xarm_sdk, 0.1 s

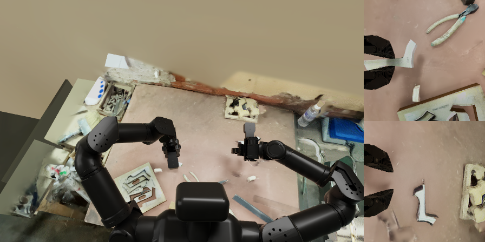R 418 -240 88, 33 -1 -94, -3 -100 0, 38. L 381 119 76, 0 0 -100, -17 99 0, 15. Camera -22 36 1176, 49 3 -87, 4 -100 -1
right.set_servo_cartesian([418.2, -240.2, 88.5, -179.9, -19.4, -2.0])
right.set_gripper_position(337)
left.set_servo_cartesian([380.9, 119.5, 75.5, 179.8, -0.3, -170.1])
left.set_gripper_position(137)

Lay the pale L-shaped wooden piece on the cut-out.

right.set_servo_cartesian([418.2, -240.0, 88.5, -180.0, -19.4, -2.0])
right.set_gripper_position(345)
left.set_servo_cartesian([353.7, 142.3, 75.6, 180.2, -0.3, -175.6])
left.set_gripper_position(0)
